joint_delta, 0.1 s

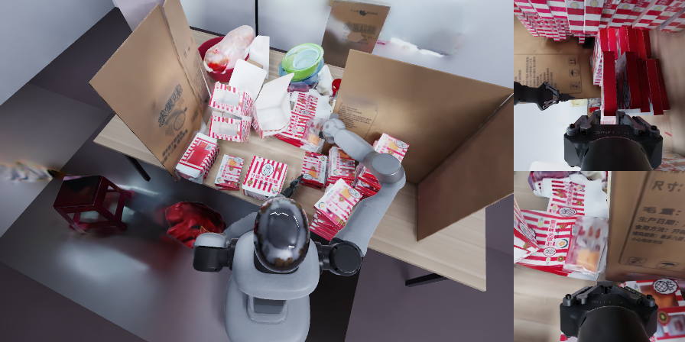R joints -144 -59 84 65 150 -30 40, 726 -293 227, 46 -10 -88, -21 -98 0, 0. L joints 56 -74 25 -95 72 22 12, 509 -162 155, 79 -58 -20, -16 12 -98, 26. Camera -184 43 1466, 48 3 -87, 4 -100 -1

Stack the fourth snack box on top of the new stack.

L501514492456503504502494
